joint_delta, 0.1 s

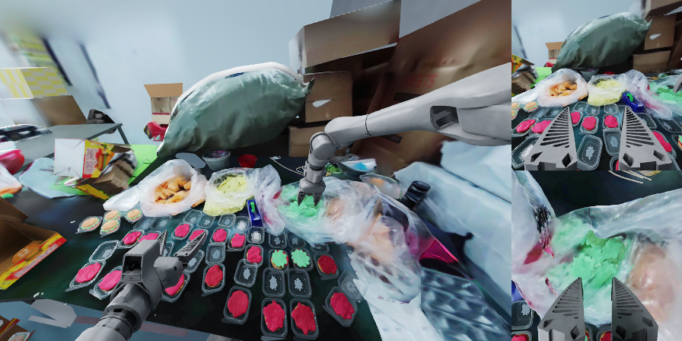R joints 63 -35 -138 -82 166 -37 -46, 577 -234 124, 14 -8 -99, -10 -99 6, 68. L joints 127 -3 -9 -162 -5 16 -6, 348 259 214, 93 -1 -35, -1 -100 -2, 119. Base. Camera 48 26 657, 84 -1 -54, -1 -100 0

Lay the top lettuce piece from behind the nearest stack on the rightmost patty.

R463514528607489462506502 L500500500500500500500499 B500500500
